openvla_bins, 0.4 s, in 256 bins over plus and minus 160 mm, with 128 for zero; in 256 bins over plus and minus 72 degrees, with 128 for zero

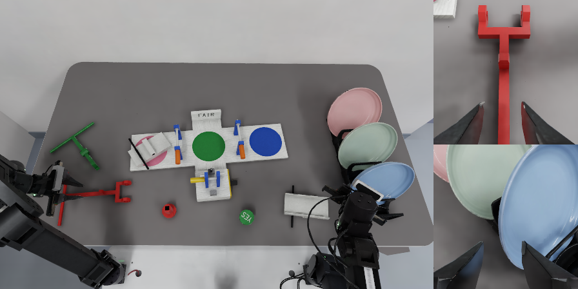R 407 136 771, 47 -39 79, 82 53 -23, 35. L -445 152 847, 60 29 75, 10 90 -42, 32. Camera 896, 1 -43 -90

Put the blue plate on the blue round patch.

131 124 133 128 128 128 102 128 128 128 128 128 128 97
